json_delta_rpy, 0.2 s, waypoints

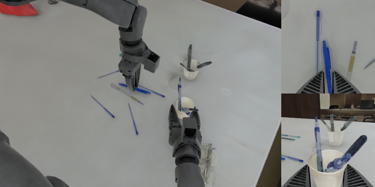R 527 -205 30, 82 48 -31, 50 -87 0, 67. L 519 9 17, 1 0 -100, -99 -12 -1, 16. Camera 18 -372 825, 49 34 -81, 57 -82 0

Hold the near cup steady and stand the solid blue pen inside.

{"right": {"grip": 0.55}, "left": {"position": {"x": 0.0, "y": -15.0, "z": -0.9}, "rotation": {"roll": 0.0, "pitch": 0.0, "yaw": -0.5}, "grip": 0.09}}
